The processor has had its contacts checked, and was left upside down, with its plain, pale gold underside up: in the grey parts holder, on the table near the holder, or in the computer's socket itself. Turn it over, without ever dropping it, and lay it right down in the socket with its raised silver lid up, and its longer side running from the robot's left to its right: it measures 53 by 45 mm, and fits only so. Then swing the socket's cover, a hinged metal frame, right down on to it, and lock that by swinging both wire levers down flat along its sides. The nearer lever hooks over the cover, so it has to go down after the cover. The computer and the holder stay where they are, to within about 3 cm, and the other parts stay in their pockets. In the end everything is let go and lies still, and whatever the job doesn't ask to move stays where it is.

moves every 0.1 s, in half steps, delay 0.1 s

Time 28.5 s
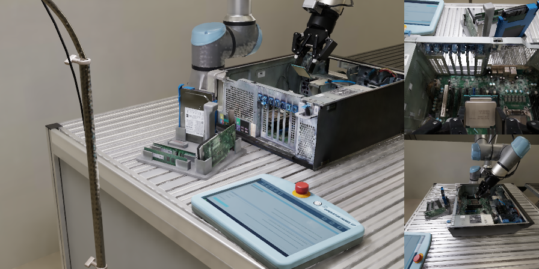C521 R574594617464589470436500577042

R500516583514500483490
R500506539506500492490
R499502512
hold
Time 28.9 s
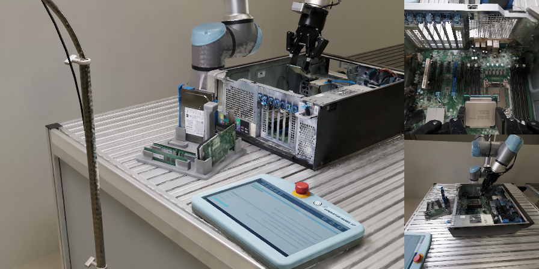C521 R574597631473594478436500577042

hold
hold
R494510501506500499490
R476534503516500494490
R455564508529500486490
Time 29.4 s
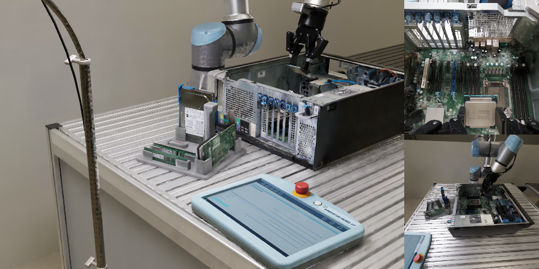C521 R574598631474594480437499577042

R442588513538502478490
R441594517542502468490
R446592521539502459490
R459580520532502451490
